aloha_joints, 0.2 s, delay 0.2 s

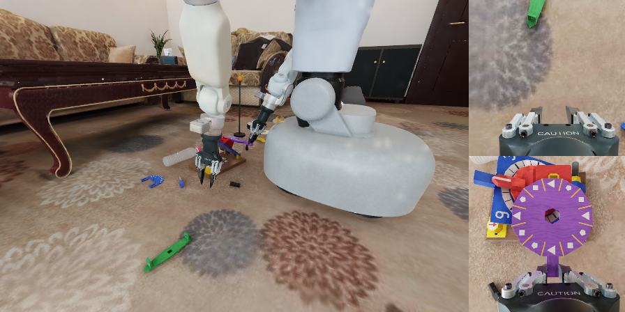R joints -18 60 -75 107 113 21 58, 279 18 141, 34 23 -91, -16 -94 -30, 18. L joints -11 -25 105 -101 153 -35 -8, 269 382 102, 11 9 -99, 99 12 12, 37. Camera -126 840 474, 47 -78 -41, -86 -52 0
[-0.194, -0.443, 1.828, -1.757, 2.678, -0.606, -0.144, 0.37, -0.312, 1.048, -1.307, 1.873, 1.969, 0.374, 1.019, 0.18]

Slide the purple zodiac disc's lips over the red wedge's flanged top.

[-0.174, -0.603, 2.070, -1.649, 2.707, -0.778, -0.045, 0.37, -0.308, 1.046, -1.312, 1.872, 1.973, 0.374, 1.016, 0.00]
